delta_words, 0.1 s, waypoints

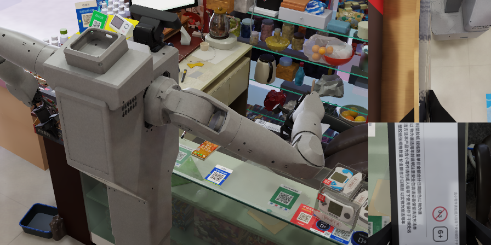R 433 1294 1742, -33 92 20, 52 0 85, 66. L -571 1366 1818, 42 88 -23, -54 4 -84, 4. Base. Head 0 55. Camera 1466, 0 58 82, 100 0 0

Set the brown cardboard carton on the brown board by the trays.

R down 6 near 2 tipaway 0 open 1 L left 17 away 11 tipaway 1 cw 1 tipright 2 close 4 B500500500
